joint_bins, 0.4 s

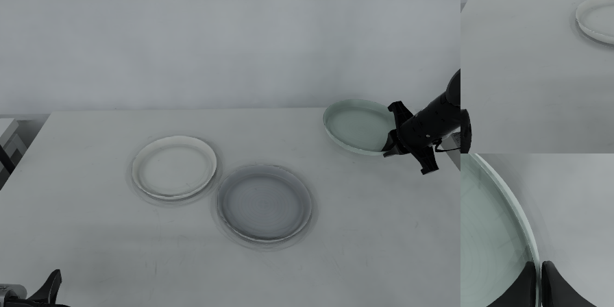R joints -5 113 -80 14 40 58, 459 -304 67, 38 12 -92, -88 -26 -40, 2. L joints -2 -1 1 2 26 -1, 171 306 111, 92 4 -38, 1 -100 -8, 88. Camera 0 26 510, 71 0 -70, 0 -100 0

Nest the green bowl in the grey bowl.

153 107 157 150 130 76 0 128 128 128 128 128 128 255
